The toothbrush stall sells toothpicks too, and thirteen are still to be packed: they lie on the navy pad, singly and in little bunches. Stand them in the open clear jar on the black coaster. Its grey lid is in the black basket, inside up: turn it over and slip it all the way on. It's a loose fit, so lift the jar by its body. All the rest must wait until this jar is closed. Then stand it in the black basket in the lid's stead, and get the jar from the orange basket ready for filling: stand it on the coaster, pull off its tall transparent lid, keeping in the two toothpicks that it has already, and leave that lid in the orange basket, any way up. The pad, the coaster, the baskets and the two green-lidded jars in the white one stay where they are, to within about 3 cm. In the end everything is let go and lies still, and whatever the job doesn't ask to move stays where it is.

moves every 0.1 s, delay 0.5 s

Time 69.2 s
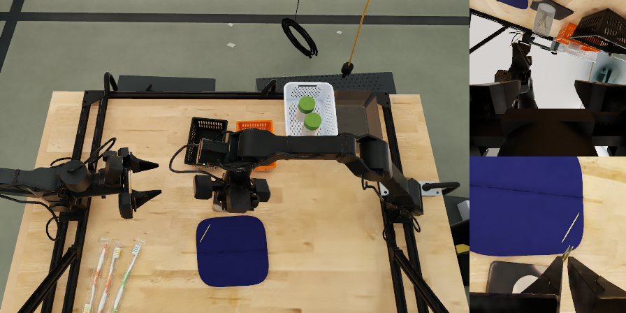C566 R493724324474585455404475510004 L453715334597516517478528594080

R498524500494507498497
R499514500496504499497
R499504501
R498499500
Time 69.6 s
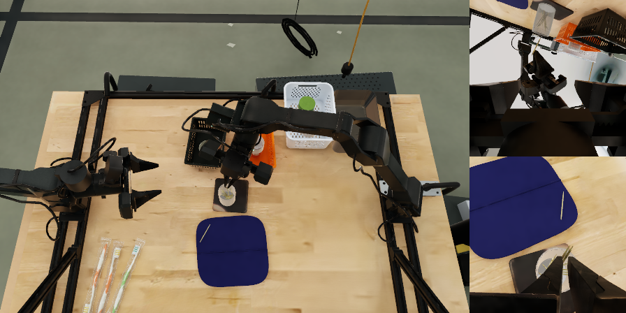C566 R495726334469577444410494542004 L453715334597516517478528594080

R498497500
R499498499
R499498499
R499498500
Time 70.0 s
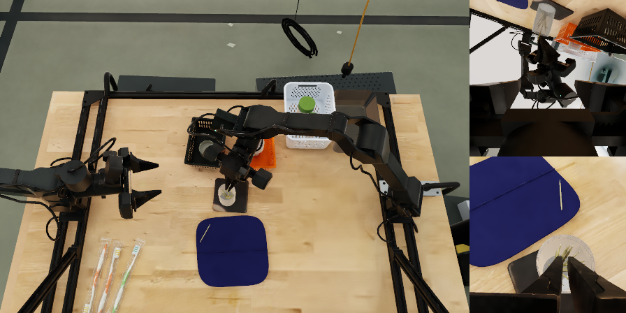C566 R495736334466573441414502551004 L453715334597516517478528594080

R499498500
R499498500
hold
hold
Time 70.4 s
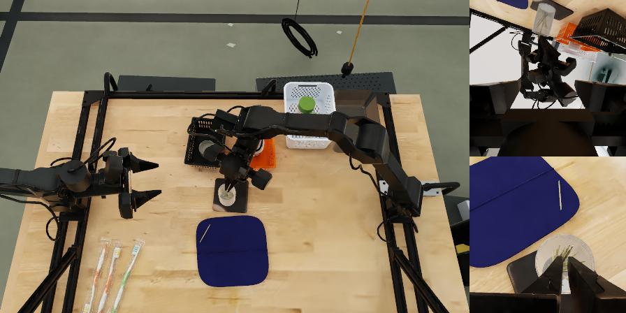C566 R495736334466573441414502551004 L453715334597516517478528594080

hold
hold
R500500500500500500514
R500500501500500500511
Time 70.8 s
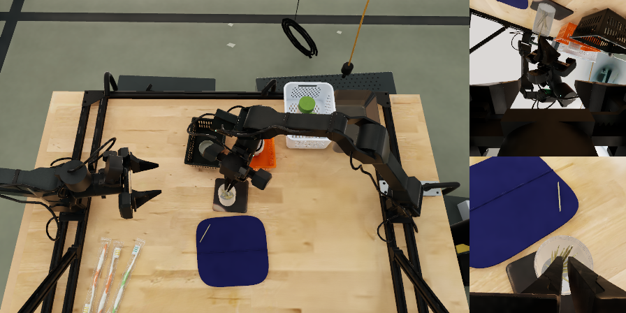C566 R494735334466573441414501551004 L453715334597516517478528594080

R500498501501500500508
R500494500
R497493495503502498500
R494493491504504497500
R487502480506505495500
R481512471508506494500
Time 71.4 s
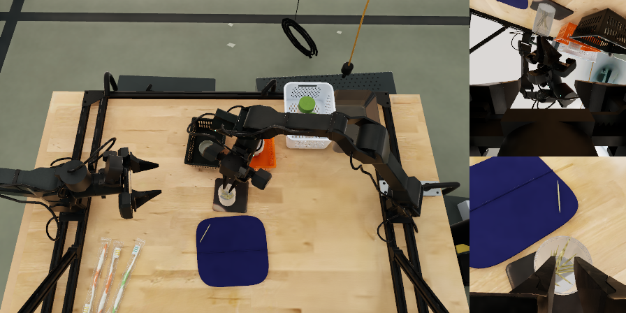C566 R494735334466573441414501551014 L453715334597516517478528594080

R475522461509508493506
R473528457510509492506
R477528464509508493505
R482525473508506494500
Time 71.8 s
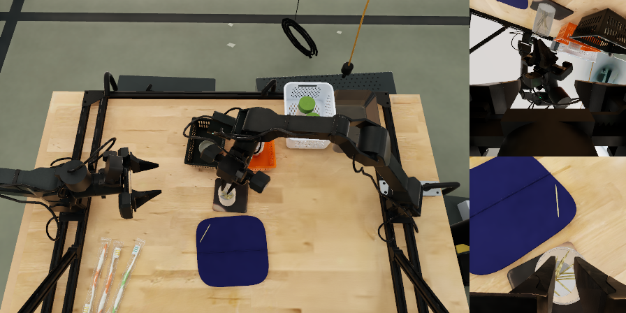C566 R492733330466578447417501555014 L453715334597516517478528594080

R490520487505504496500
R495516494503503498500
R498509500
R500506501501501499500
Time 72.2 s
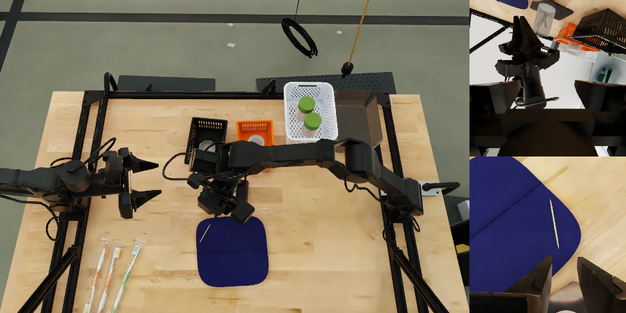C566 R483743314470588462423502564020 L453715334597516517478528594080

R501503499
hold
hold
hold
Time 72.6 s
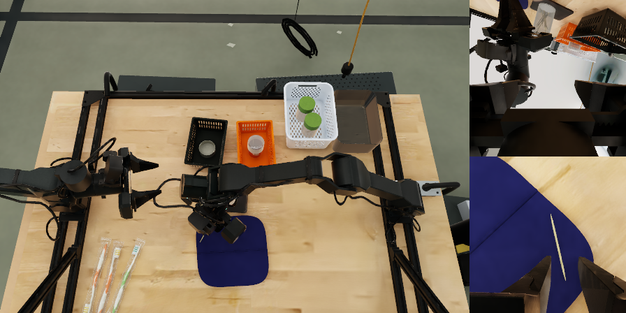C566 R480749311472590468426501567020 L453715334597516517478528594080

hold
R499502500
R499504501
R499507500501499500500
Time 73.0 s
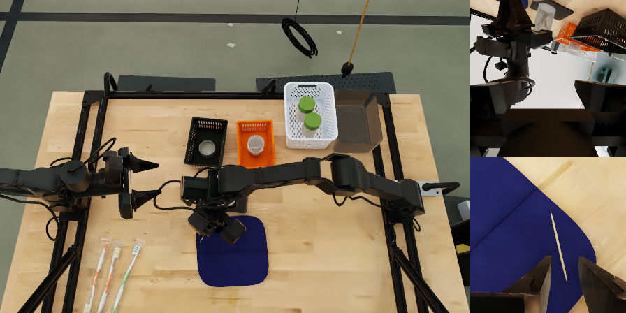C566 R480751311473591468426501567020 L453715334597516517478528594080

R499510500
R500509500500499499500
R500506499
R500502500500499500480
R501503500500499500480
R501503500500500500489
R501503501
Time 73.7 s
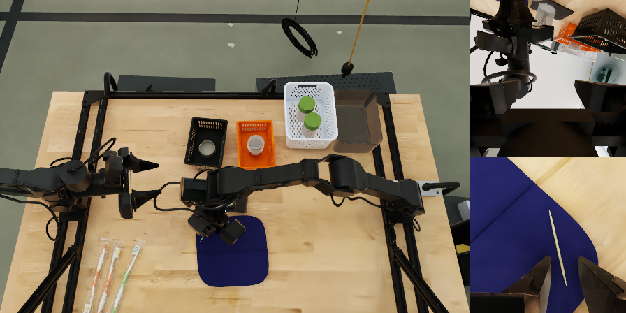C566 R480753311473591469425501567020 L453715334597516517478528594080

R501502501
R501502501
R501502501
R501502501
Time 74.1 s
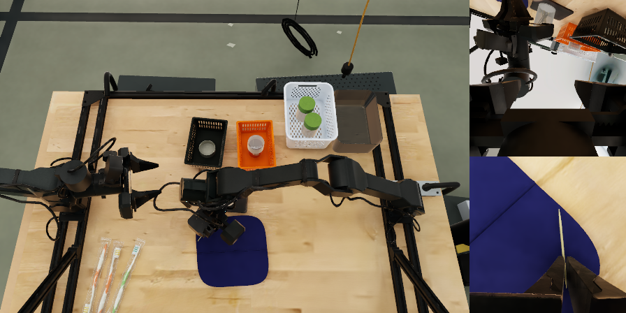C566 R480754310473591468425501566002 L453715334597516517478528594080

hold
R500497500503497500499
R500492500506494501499
R502480503514487504499
R503469505520481506499
R506457511526475509499
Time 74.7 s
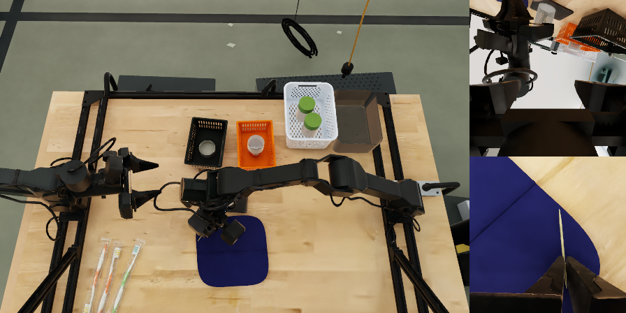C566 R480754310472591468425500566002 L453715334597516517478528594080

R509451517528472510499
R514448522531470508499
R516446525533469507499
R518446526534469503499
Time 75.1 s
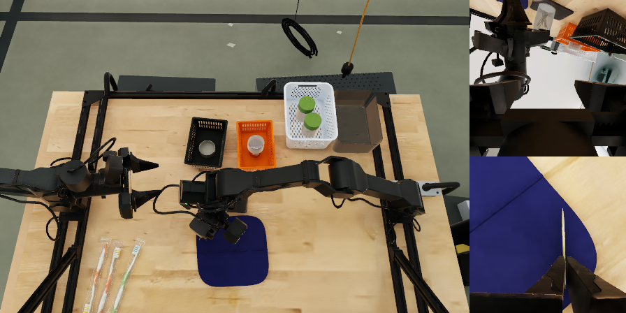C566 R481748312474594479415488551001 L453715334597516517478528594080

R518445527535470501499
R517450526533473498499
R515455524532475497500
R511477518526480497500
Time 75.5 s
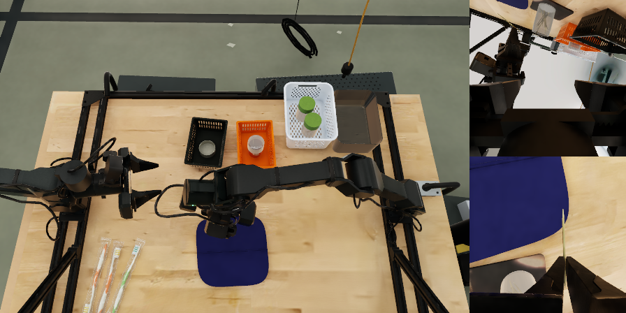C566 R485731319469595502406468510001 L453715334597516517478528594080

R508496512520485498500
R503521505513490499500
R500535501508493500500
R499543501506496500500
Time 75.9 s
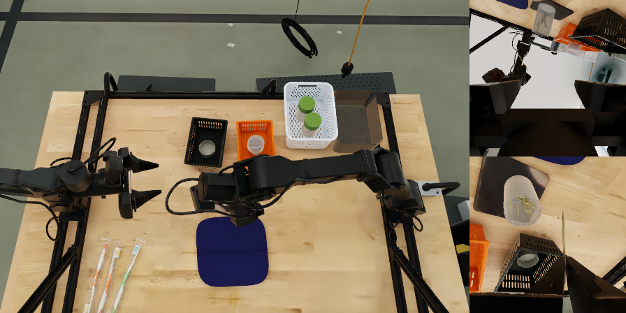C566 R491711329462588530413477457001 L453715334597516517478528594080

R499543500505496500500
R498537499505496500500
R498533499504496500500
R499522499502498500500
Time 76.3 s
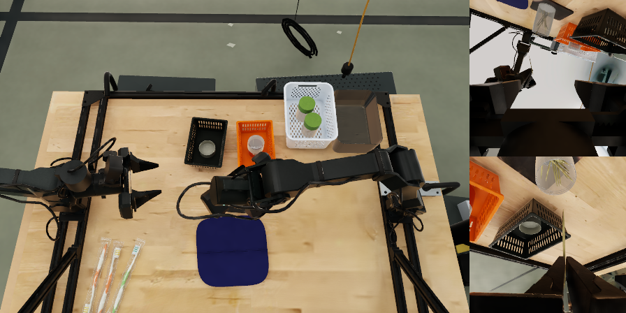C566 R494713334458580543423494436001 L453715334597516517478528594080

R499513500501499501500
R499504500
hold
R499498499
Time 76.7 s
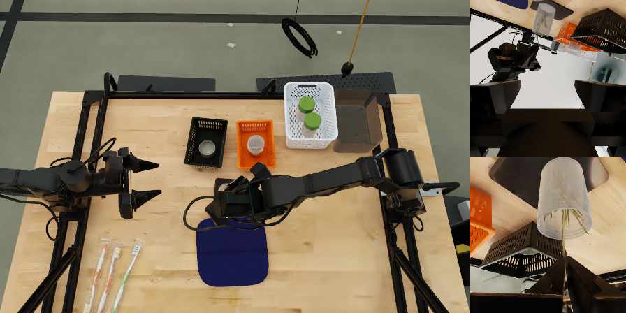C566 R494730334456577546427499432001 L453715334597516517478528594080

R499498499
R499498499
hold
hold
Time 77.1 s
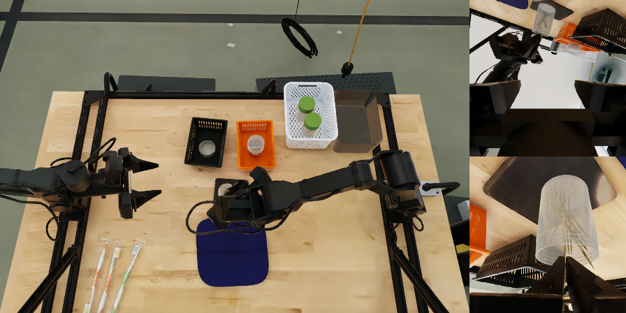C566 R494736334456577547428501431001 L453715334597516517478528594080

hold
hold
hold
hold
hold
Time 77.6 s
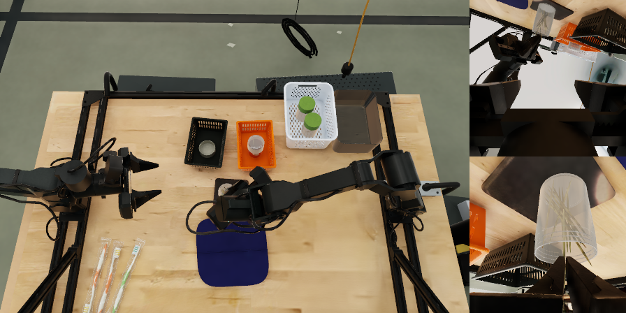C566 R494735334455576547428500431001 L453715334597516517478528594080

hold
R500500500501500500514 L501502504501502505500
R500500500500500500511 L503503508501504511500
R501497500497502501508 L506505515502509523500
R500494499493504503500 L508510522503512534500
R505488499485511507500 L509511526504514539492
R510485498477517509500 L509511528505515541492
R522485497470522512500 L509511529505515542492
R531487496467524514500 L508511529504515543500
R539489495465526514500 L508512529504514542494
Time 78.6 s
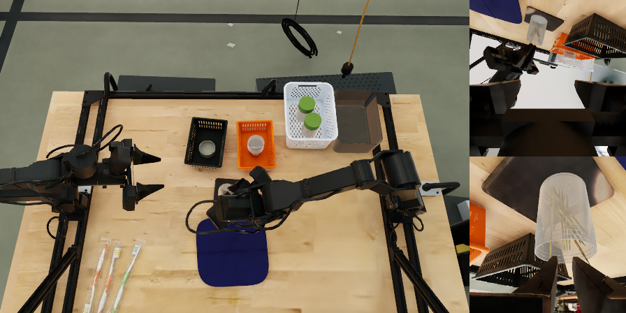C566 R494734334455577546427498432011 L454716339592537511480521596080

R542489495464526515500 L507511529505513540500
R544490495463526515500 L505512523504511532500
R543490494463526515500 L504513517503509525500
R543488495463527515500 L503514510501505514500
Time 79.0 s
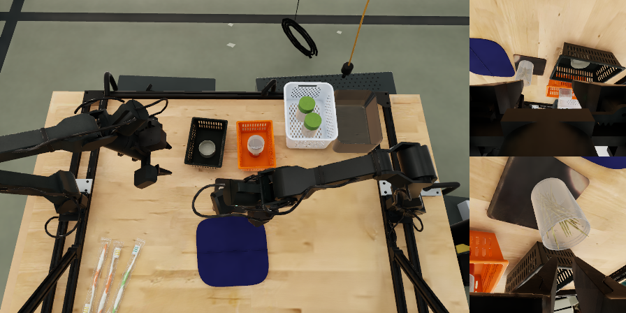C566 R500728333454583531415468458011 L458721350556583499493506600071

R543489495463527515500 L502513505501502507500
R543488495463527516500 L500509501
R543489495463527515500 L499506501
R543488496463527515500 L499503501
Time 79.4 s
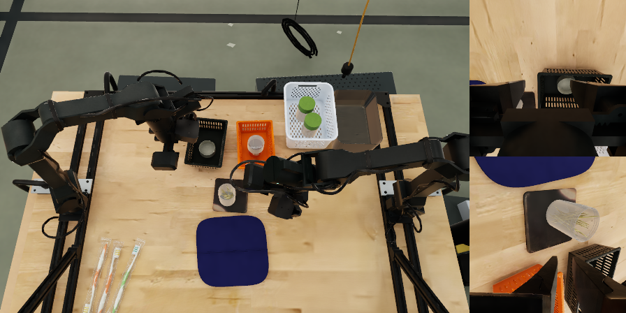C566 R519723331441581507422441522011 L461727361505600499510501600066

R544488496463526515500
R540490497466524514500
R535491497470522512500
R524494498480515508500
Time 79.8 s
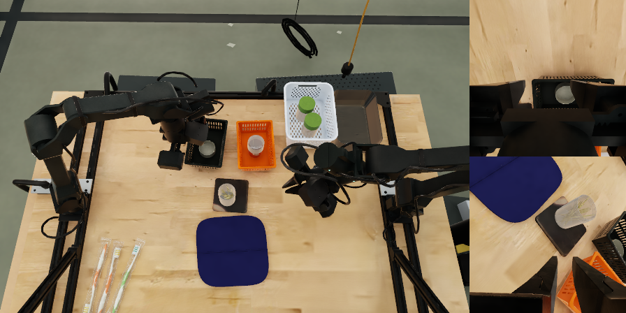C566 R536717329425566496455453575011 L461731362499600499512501599066

R515496500487510505500
R507498500495504503500
R503501499
hold
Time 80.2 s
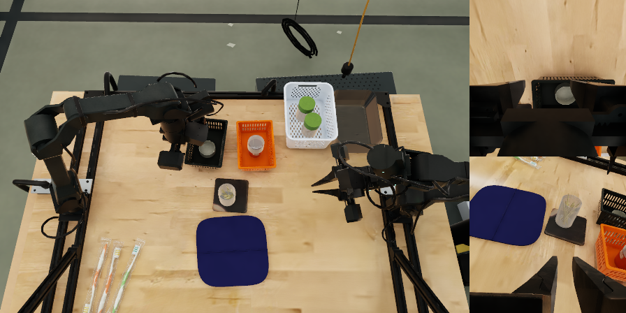C566 R550713328413549497488485598011 L461731362499600499512501599066

hold
hold
hold
L507505503
